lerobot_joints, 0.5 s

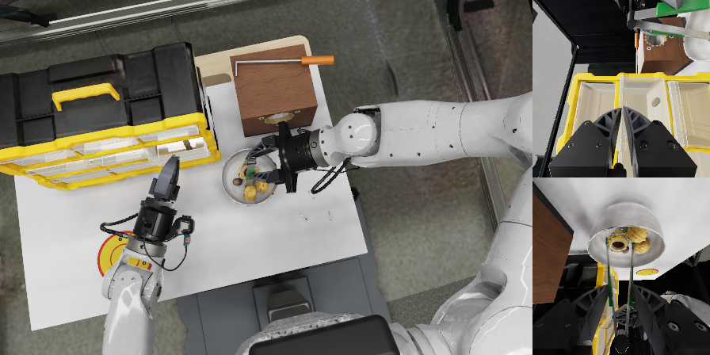R joints 4 -50 -50 -102 -111 13 -13, 361 17 134, 9 82 -57, -99 10 -1, 35. L joints 123 -65 -90 -108 75 -20 24, 390 168 194, 87 -49 10, 9 -5 -99, 11. Camera 155 31 1025, 19 -4 -98, -21 -98 0
{"right_j1.pos": 3.5, "right_j2.pos": -49.9, "right_j3.pos": -49.7, "right_j4.pos": -101.7, "right_j5.pos": -110.5, "right_j6.pos": 12.8, "right_j7.pos": -13.3, "right_grip.pos": 44, "left_j1.pos": 122.6, "left_j2.pos": -65.0, "left_j3.pos": -89.7, "left_j4.pos": -108.0, "left_j5.pos": 74.7, "left_j6.pos": -20.4, "left_j7.pos": 23.6, "left_grip.pos": 14}

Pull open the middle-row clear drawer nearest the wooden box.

{"right_j1.pos": 5.4, "right_j2.pos": -49.0, "right_j3.pos": -49.7, "right_j4.pos": -103.4, "right_j5.pos": -110.0, "right_j6.pos": 11.6, "right_j7.pos": -13.8, "right_grip.pos": 39, "left_j1.pos": 136.5, "left_j2.pos": -64.7, "left_j3.pos": -92.3, "left_j4.pos": -113.6, "left_j5.pos": 77.8, "left_j6.pos": -18.9, "left_j7.pos": 31.1, "left_grip.pos": 0}
